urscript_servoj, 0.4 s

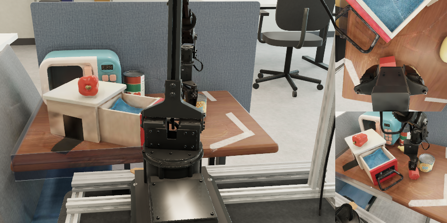R joints -13 12 23 2 56 -122, 299 -68 76, 2 -1 -100, 95 30 2, 53. Camera -523 65 379, 92 -10 -38, -11 -99 0
servoj([-0.2287, 0.2098, 0.4057, 0.0391, 0.9846, -2.1336])
rq_move(3)

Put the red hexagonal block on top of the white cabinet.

servoj([-0.2450, 0.2369, 0.4327, 0.0311, 0.9407, -2.3115])
rq_move(2)
